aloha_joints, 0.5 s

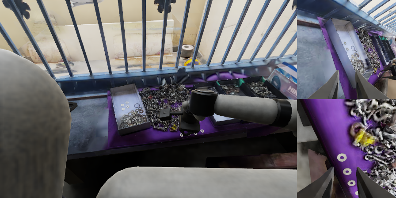R joints -43 42 -72 -126 -14 80 -55, 383 -86 32, 1 -1 -100, 99 -13 2, 32. L joints -50 93 -84 -98 108 1 -48, 417 348 131, 69 -63 -36, -21 -65 73, 23. Torso joints 560. Base. Camera 62 61 549, 69 1 -72, 2 -100 1
[-0.879, 1.617, -1.458, -1.704, 1.884, 0.012, -0.837, 0.26, -0.745, 0.736, -1.258, -2.202, -0.239, 1.389, -0.967, 0.35, 0.560, 0.000, 0.000, 0.000]

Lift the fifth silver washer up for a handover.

[-0.879, 1.617, -1.459, -1.703, 1.884, 0.011, -0.838, 0.25, -0.747, 0.736, -1.258, -2.201, -0.228, 1.389, -0.965, 0.35, 0.560, 0.000, 0.000, 0.000]
